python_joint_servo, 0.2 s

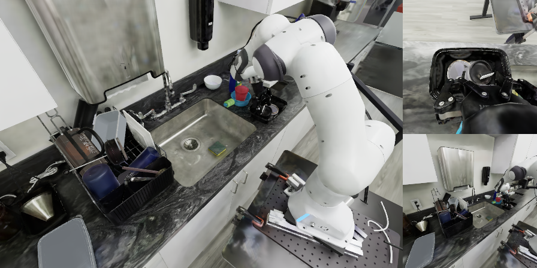R joints -12 47 -35 -98 10 114 -44, 374 -420 44, -48 6 -88, 11 99 1, 87. Camera 123 495 782, 41 -54 -73, -80 -60 0
arm.servo_j([-0.210, 0.829, -0.603, -1.706, 0.166, 1.995, -0.761])
arm.gripper.move(0.087)

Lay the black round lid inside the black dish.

arm.servo_j([-0.212, 0.823, -0.601, -1.710, 0.166, 1.993, -0.766])
arm.gripper.move(0.088)
